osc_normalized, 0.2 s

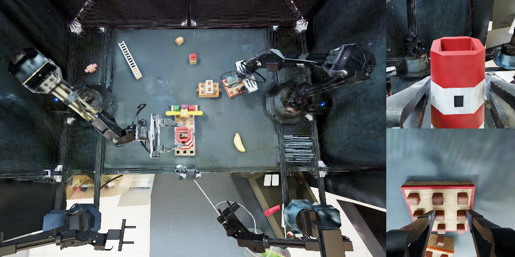R 88 -231 31, -9 25 -96, -93 -38 -1, 45. L -193 27 286, -1 -100 1, -100 1 0, 53. Camera -310 -5 1035, 19 -1 -98, -1 -100 1

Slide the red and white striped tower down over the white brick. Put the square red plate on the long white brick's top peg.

[0.000, 0.002, 0.001, 0.000, 0.000, 0.000, -0.04, 0.001, 0.000, -0.026, 0.000, 0.000, 0.000, -0.30]
